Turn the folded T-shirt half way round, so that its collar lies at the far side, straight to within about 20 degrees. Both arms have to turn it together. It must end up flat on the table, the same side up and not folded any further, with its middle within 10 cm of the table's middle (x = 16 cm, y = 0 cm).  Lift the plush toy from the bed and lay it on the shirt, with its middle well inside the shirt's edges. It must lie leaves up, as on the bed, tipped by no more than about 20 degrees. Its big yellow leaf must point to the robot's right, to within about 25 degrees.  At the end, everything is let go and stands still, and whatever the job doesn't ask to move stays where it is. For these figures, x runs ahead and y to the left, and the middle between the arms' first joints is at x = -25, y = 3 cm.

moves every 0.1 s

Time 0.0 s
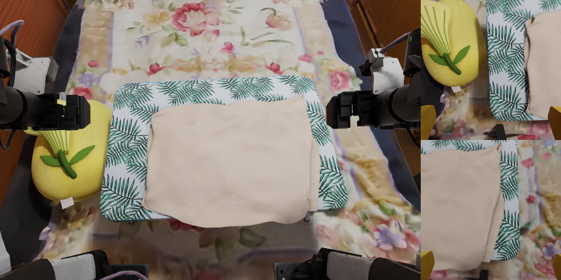C560 R575618333498589546600501502094 L424618331500588547600499502094

R497506498499502500495 L507506505499504501495
R494513496497504500495 L513512509498507501495
R489520494496507500488 L523522516496513502489
R487521492496510500490 L528529520495517503491
R484526488495513500483 L536537526494522505483
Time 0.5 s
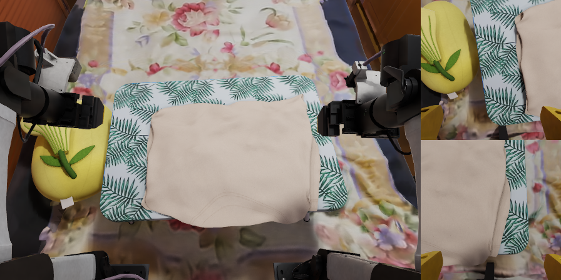C560 R571628331499592538600503498077 L431624337505590544599500488078

R483530487494516501488 L541542529494525507487
R481538485492519501479 L546547531494528508480
R480542485492522502484 L548549532494530509486
R478545484491524503476 L548550532495531510480
R477546484491525503484 L549550532495532511486
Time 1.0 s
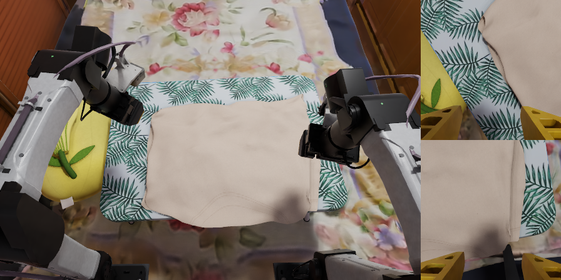C560 R561647325502598522597503478041 L451644352512594532587506451045

R476547484492525504477 L549549533497533511480
R476549485491526505484 L549544536499534511486
R477552485491524505480 L549538540503534510480
R477554486491522506488 L550536541504534510486
R479553487493518506492 L548542539504532509487
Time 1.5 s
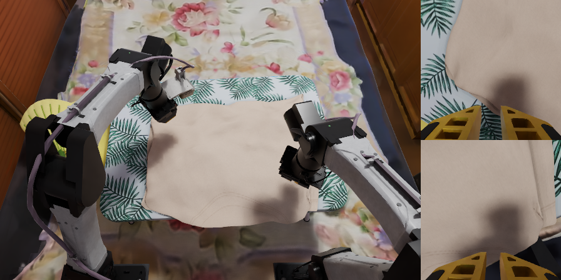C560 R552670318502600509588503452008 L471666367510597521557512419012

R481552488494515506500 L546547537505529508493
R484547489496511504493 L537549531504523506500
R487543490496508503500 L531549525504518505500
R490535493497505502500 L523543520503511502495
R493531494498503501500 L518537516503507501495
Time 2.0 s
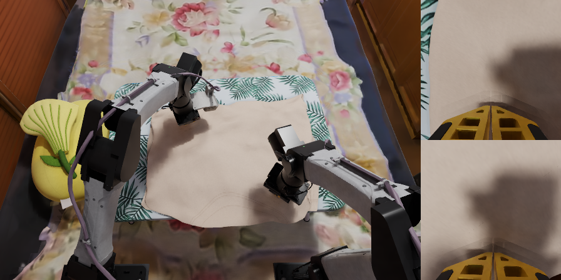C560 R547689315498600505581504442000 L483689377508598521535517408000

R494523495 L514527512503504500500
R495518496 L512520510502503500500
R496515495 L510518506
R497513493 L507517502
R498512493497499500500 L506517500
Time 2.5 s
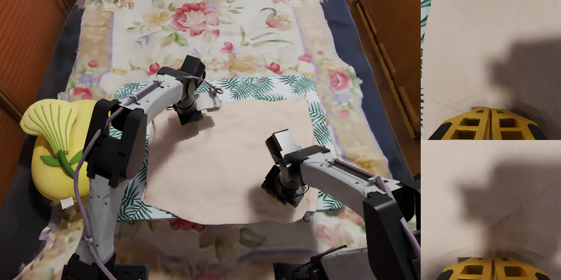C560 R547692316498600506580506440000 L485692380509597524533520408000

R498511493497499500500 L506516499
R498511493497498500500 L505516500
R498511493497499500500 L506516499
R498511493497499500500 L506516499
R498511493497499500500 L505516499
R503511500497493499500 L498516495497497500500
R509511507497487498500 L490517490495492500500
R516511521497478498500 L478517479491483500500
R523509536499470496500 L468516468487474499500
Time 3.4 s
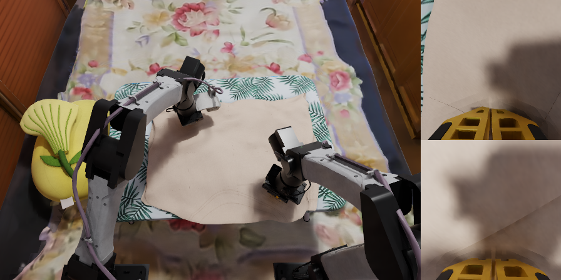C560 R547692318494600502586507450000 L483692380508596525540520411000

R529509552502464494500 L461516457485466498500
R532510560504460492500 L461518450485462497500
R528511563504457491500 L469518444485461496500
R525513562503456491500 L474518442485460496500
R518514563504456491500 L481517440486460495500
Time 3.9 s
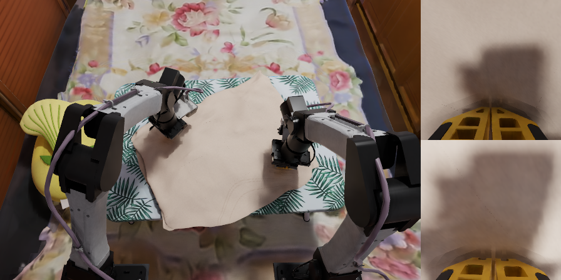C560 R553691341494600504600506493000 L469691365502598519576511436000

R513514563505457491500 L486517439486459495500
R504515563506457492500 L492517438486459495500
R498516561505457493500 L497516438487459495500
R491516559504458493500 L504516437488459495500
R485517557504458493500 L509515437488458495500
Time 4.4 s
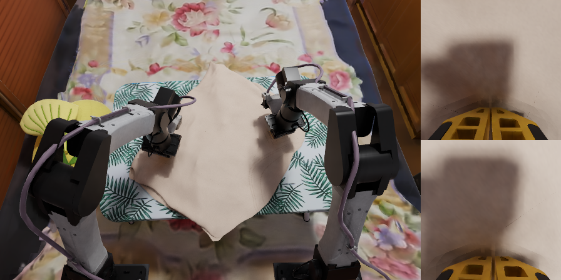C560 R551691368496599514591498541000 L467692346500599514598503479000

R477517554505458492500 L514515439488458495500
R470518552505457492500 L517515441489457495500
R464519546506458492500 L520514446490458495500
R461519542508460492500 L522514448490459496500
R463520531506466494500 L520514456490465496500
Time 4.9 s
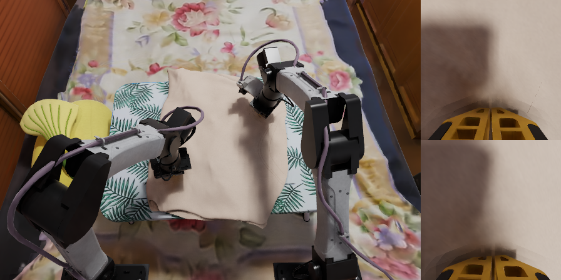C560 R540691390496596527562481576000 L475692332500599511597497526000

R466520523505471495500 L518514462490470497500
R476509511501481497500 L511502470491479497500
R483497502498487498500 L506490475491488498500
R488480491496497499500 L502472487493499499500
R493463487498505500500 L501457503496507500500
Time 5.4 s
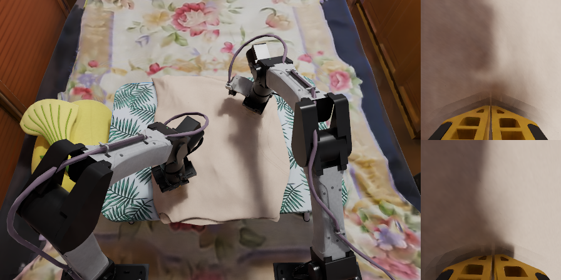C560 R535690390496597524547481586000 L476689321496600498590504543000

R499461473498522501500 L504457538503523499500
R502457460500536501500 L503464562507537499500
R505460447500547502500 L494480571507547504500
R506469441499552503500 L488493568505553509500
R505480439497555504500 L489497568506557510500
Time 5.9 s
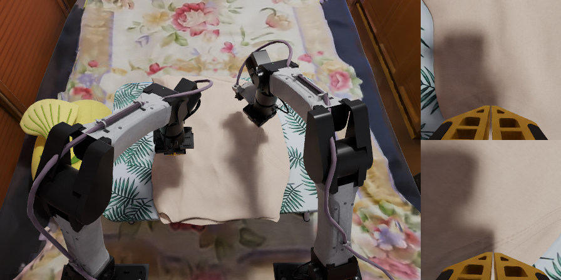C560 R538682369504599514580488558000 L475679344495600505600505501000

R503485438497557505500 L491495571508559509500
R498487438498557506500 L495496571510559508500
R494488438499558507500 L498497571510559508500
R489489439501558508500 L503499571511559507500
R484492439501558510500 L507501572512559506500
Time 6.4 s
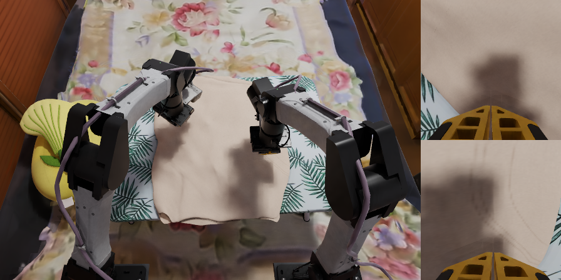C560 R540681342507600502600493494000 L474680372497598520577516438000

R482502443502555510500 L508509566511555504500
R482511449503553510500 L509518561510552502500
R487523465502539508500 L508530539506538501500
R491532480501526506500 L507538522503526500500
R494529493501514503500 L506534508501515499500
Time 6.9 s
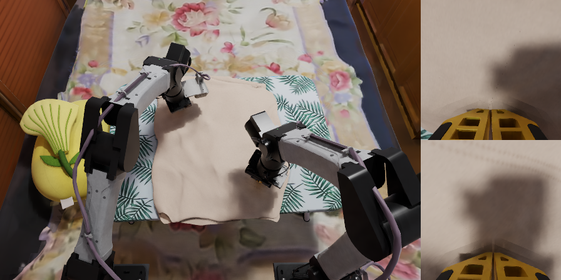C560 R537690326498600504584504446000 L475690392505595531538527411000

R496524495500507501500 L504530501499508499500
R497517496499503500500 L501523496497504499500
R498515495 L500519495496503499500
R498513494 L500519494496502499500
R498512494497499499500 L500519494496502499500
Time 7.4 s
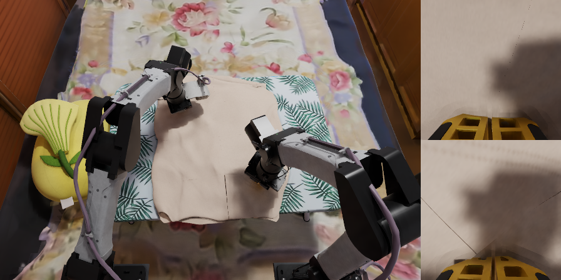C560 R536692326497600506581506442000 L475691393507594533534529410000

R498512494497499499500 L500519494496501499500
R498512494497499499500 L500518493495501499500
R498512494497499499500 L500518493495501499500
R498512494497499499500 L500518494496501499500
R498512494497499499500 L500517494496501499500
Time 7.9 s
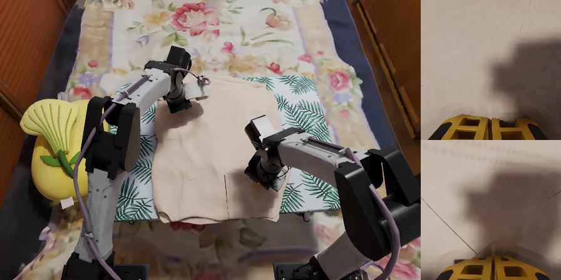C560 R536692326497600506581506442000 L476692393507594533533529410000

R498512494497499499500 L500517493496501499500
R498512494497499499500 L500517493495500499500
R498512494497499499500 L499516493495500499500
R498512494497499499500 L499516493495500499500
R505512500497493499500 L494516487493497499500
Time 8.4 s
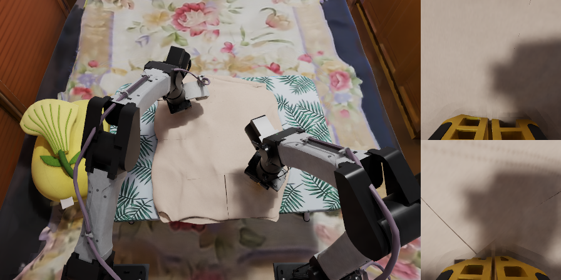C560 R536692326497600506581506442000 L476692393508594533533529410000

R512512505497488498500 L488516482491493499500
R521512516497479497500 L480516470488484498500
R531512528498472496500 L471515459484475497500
R539512541501466493500 L467516448481468497500
R543512548503463491500 L471518441480464497500
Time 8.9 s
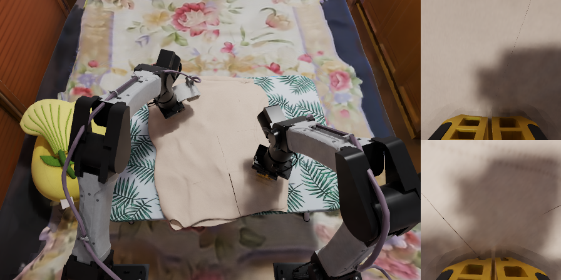C560 R541692333490600502593509465000 L468691386506596528554521418000

R542513553505460489500 L477518436481463496500
R539514554506459488500 L481517434482462495500
R532515554506459488500 L490516432484461495500
R526515554506459489500 L495517432485461494500
R518515554505459490500 L501516432486461495500
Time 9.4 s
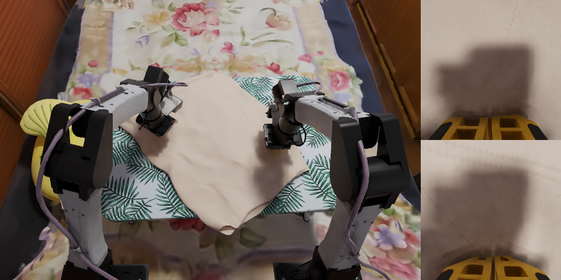C560 R549691356494599510599505511000 L460692366502598519586508450000

R512516552504459490500 L506515431486461495500
R505517551503460491500 L513514431486461495500
R498517549503460492500 L516514432487461496500
R491518547503460492500 L522513434488461496500
R485518545504460492500 L524513435488460496500
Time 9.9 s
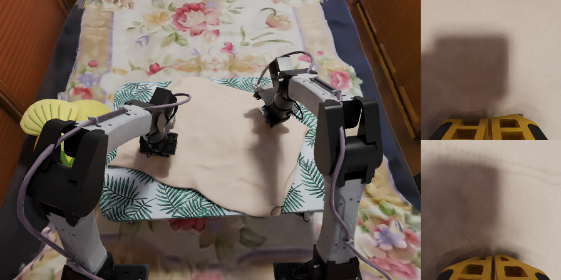C560 R549691379497598519584492554000 L466692346500599513600500493000

R480518541505461492500 L527512438489461496500
R473519537506462493500 L527512441490461496500
R472519528505467493500 L524512450491467497500
R473520521503472495500 L521512457491471497500
R480520510500481496500 L512512467492481498500
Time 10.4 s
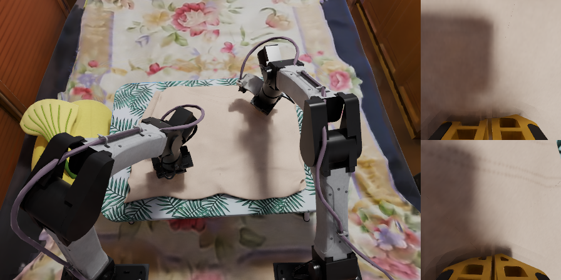C560 R542691393496596529558479579000 L476692333501599511595496531000

R485520503498488498500 L507511473492488498500
R488520499497492499500 L503510477492494499500
R489519498497494500500 L503510478492497499500
R489519498497495500500 L503510478492499500500
R489519498497496500500 L503510478492500500500
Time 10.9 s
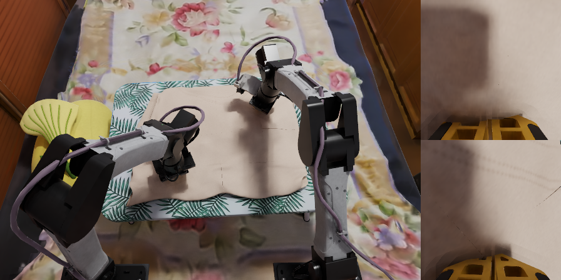C560 R541691393496596529553477582000 L476693332501599511592495539000

R489519498497496501500 L503510478492500500500
R489519498497496501500 L502510478492500500500
R489508498497496501500 L502497479492501500500
R489496498497496501500 L502485478492501500500
R492478495497498501514 L495465483494500500514
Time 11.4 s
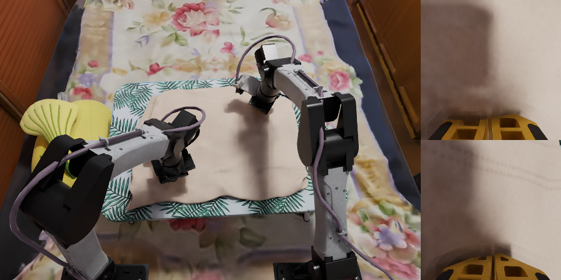C560 R540690391496597526552480583002 L475691327499600503592500539002

R498461496499501501506 L488448494500500500507
R513448489502510504510 L470446519511499499512
R526436483506517506506 L453449538521498498508
R538433470508525508519 L432463540521498503519
R548437462507530509514 L423474533520500507513
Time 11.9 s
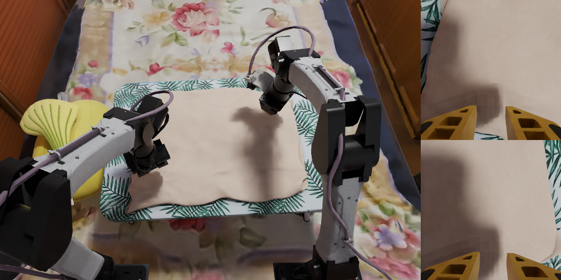C560 R549676381497597523565485574023 L458679331499599510589497545026

R549448458506532510520 L419481528517501510519
R547456457506531510514 L418481527517502511514
R546459456506531510520 L418485527517503512519
R546458457507531510514 L418488525516503513513
R545457456508531509520 L420497522514503513519
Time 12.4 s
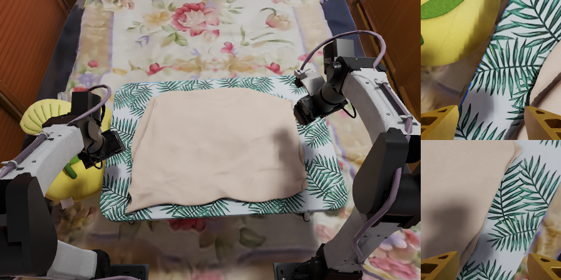C560 R572661363499596529591490540057 L424678341488595530587495549058

R545458454508530509513 L421504522513502513513
R544460454508530508519 L425517519511502512517
R544461455509529508513 L431529516508502510512
R538466459509526507516 L443533512506503508513
R533469464508522506510 L452532511505503507508
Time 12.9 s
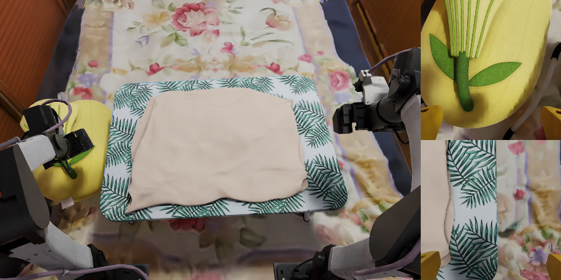C560 R593647345504593536600496500086 L393689349474586544585499552084

R524475472507517505510 L466524509504503505507
R519479478506514504506 L475518507503502504500
R509485488505508502500 L486506505502502503500
R502488494504504501500 L493498504502502502500
R498490498504501501500 L496493504502501502500
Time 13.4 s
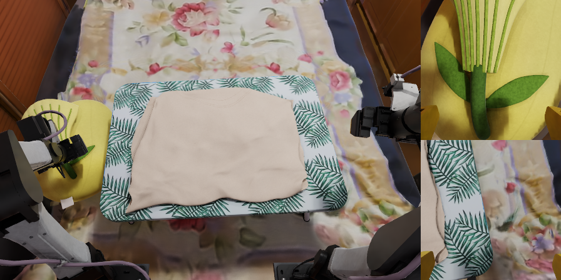C560 R600643339507592538599499485093 L385697350472584546586501551089

R498491499503500501500 L496491504503500502500
R498491498503500501500 L496492504
R499491499503500500500 L496492503
R500491500503500500500 L496493503
R500493500 L497493502
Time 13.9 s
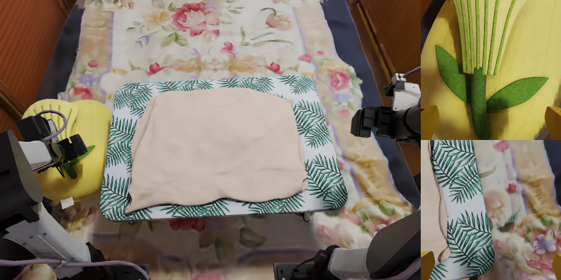C560 R599641338506592539599500485093 L385697351472584547586501550089

R500496501 L497493503
R501496501 L498493503
R501496501 L498493502
R501496501 L498494502
R501497501 L498494502
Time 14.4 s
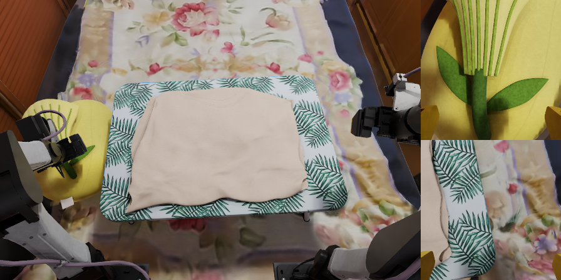C560 R599641338505592540599501485093 L385696351472583547586501551089

R501497501 L498495502
L499497501
hold
hold
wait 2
L497506500
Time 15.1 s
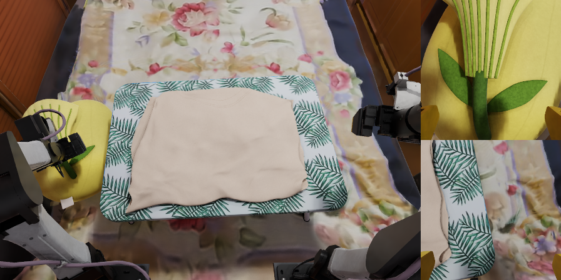C560 R599640338506591540599501485093 L384695351471583548586501551089

L494513499
L491524498
L493538495496501498500
L497548493494502496500
L499548496495502496500
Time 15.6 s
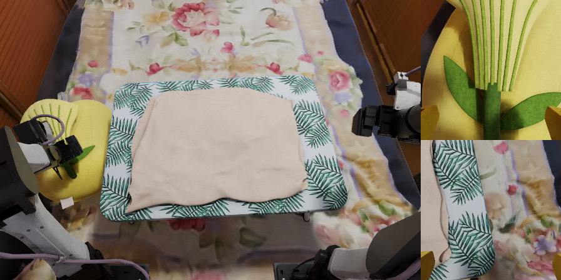C560 R599640338506591540599501485093 L379701352468581550586502551089

L501540499496502497470
L503535500496502497470
L503524501497501497485
L502516502498501498500
L501511503
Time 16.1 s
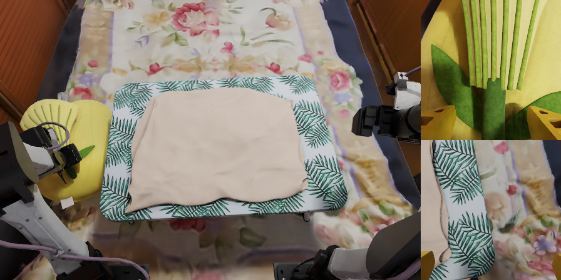C560 R599640338506591540599501485093 L379709352470582548586502551059

L501510503
L502511502
L502511502
L502509501
L502505501
L501502502
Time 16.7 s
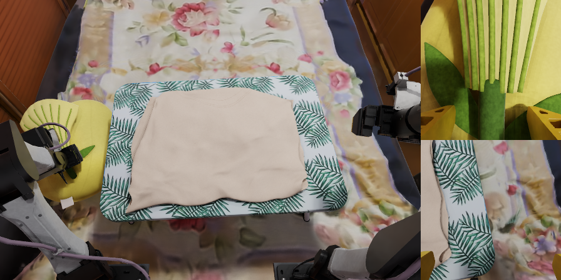C560 R599640338506591540599501485093 L379711352471583547586501551059

hold
hold
hold
hold
L500499501500501500481
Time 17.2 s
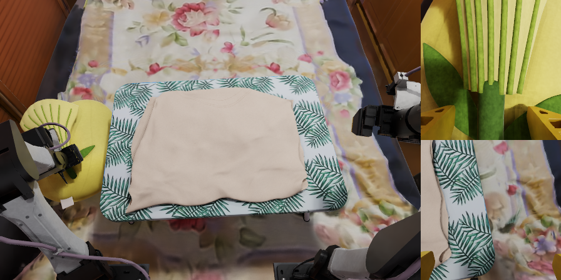C560 R599640338506591540599501485093 L379711352471583548586501550054

L500499502500502500481
L498499505500502500480
L496500507500501499488
L496502507499501499493
L495503507
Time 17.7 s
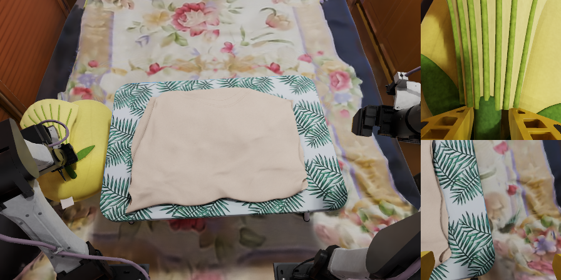C560 R599640338506591540599501485093 L379712355473583548588501548028

L494503508
L492501511
L493504509
L493510506
L494514503501498502500
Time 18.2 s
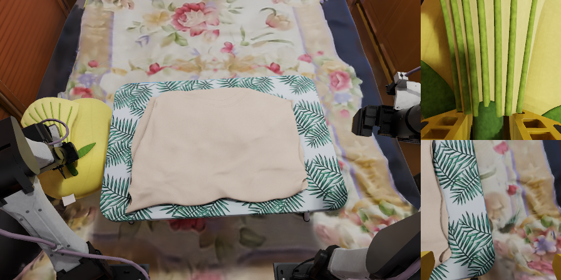C560 R599640338506591540599501485093 L378714358475583550589498546028

L494518500500497502500
L494517496498497502473
L494516493496496501473
L495517489494496501480
L497517487493497501482
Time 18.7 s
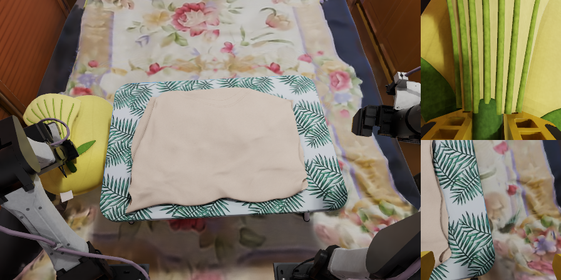C560 R599640338506591540599501485093 L378714361475580554589496546019

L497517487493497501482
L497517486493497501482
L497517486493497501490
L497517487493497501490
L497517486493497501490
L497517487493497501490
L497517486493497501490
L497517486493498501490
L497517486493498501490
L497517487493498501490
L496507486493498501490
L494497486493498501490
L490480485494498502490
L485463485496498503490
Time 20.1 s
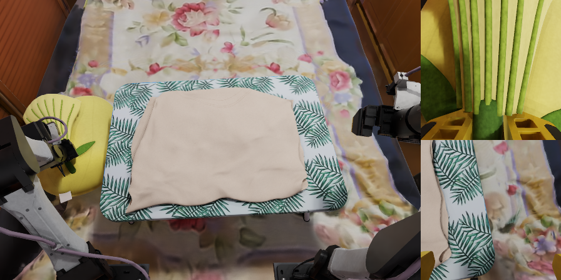C560 R599640338506591540599501485093 L377713359477583550588497547018

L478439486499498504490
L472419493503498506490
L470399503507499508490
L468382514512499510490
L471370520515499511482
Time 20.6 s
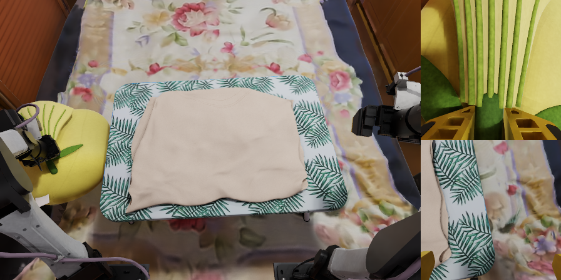C560 R599640338506591540599501485093 L373692351479589541587498548020

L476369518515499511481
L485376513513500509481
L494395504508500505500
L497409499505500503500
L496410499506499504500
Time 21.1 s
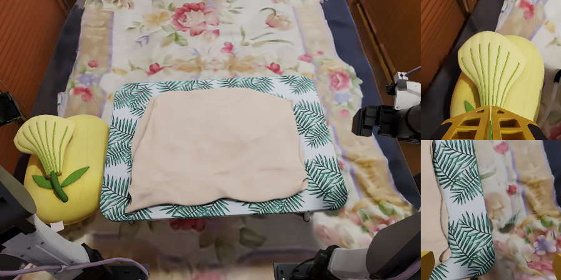C560 R599640338506591540599501485093 L368650356474583548588500548000

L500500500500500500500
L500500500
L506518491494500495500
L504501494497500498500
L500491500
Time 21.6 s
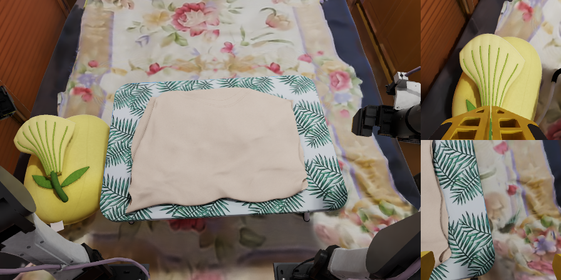C560 R599640338506591540599501485093 L368648356474584548588499548000

L500492499
L500493499
L500493499
L503499493501500501514
L505505487501500501511
L511517475501500501527
L515527465500500500519
